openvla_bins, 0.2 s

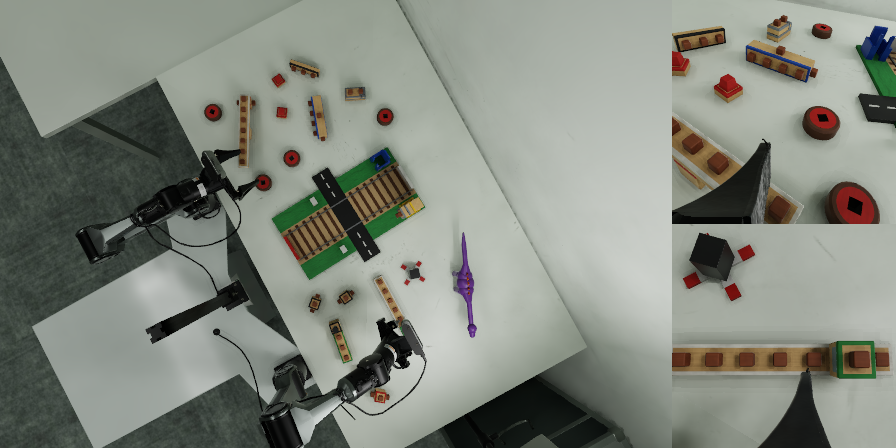R 186 310 1221, 42 -19 89, 49 87 -4, 55. L -259 -161 1221, 79 -43 43, 54 83 -15, 100. Camera 1331, 0 -4 -100

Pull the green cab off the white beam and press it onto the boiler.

128 131 133 131 127 130 141 128 128 128 128 128 128 255
